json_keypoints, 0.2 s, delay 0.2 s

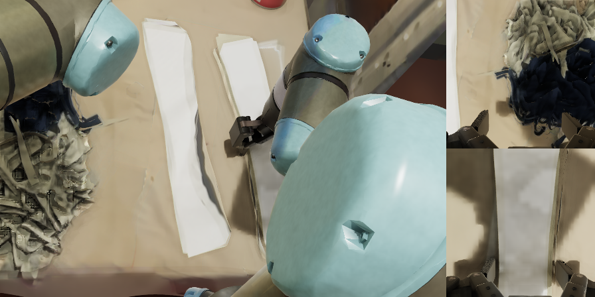R 378 -311 5, 0 0 -100, -10 99 0, 75. L 460 22 168, 0 0 -100, -10 99 0, 87. Camera 3 2 858, 39 -25 -89, -10 -97 23
{"right": {"points": [377.3, -310.8, 125.0, 382.5, -358.4, 5.1, 372.7, -263.6, 4.9]}, "left": {"points": [460.4, 21.8, 288.3, 454.5, 75.7, 168.5, 465.6, -31.1, 168.0]}}

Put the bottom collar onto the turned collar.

{"right": {"points": [377.3, -309.7, 136.8, 381.9, -352.5, 16.7, 373.1, -266.4, 16.9]}, "left": {"points": [460.5, 21.7, 288.2, 454.5, 75.8, 168.6, 465.7, -31.2, 167.9]}}
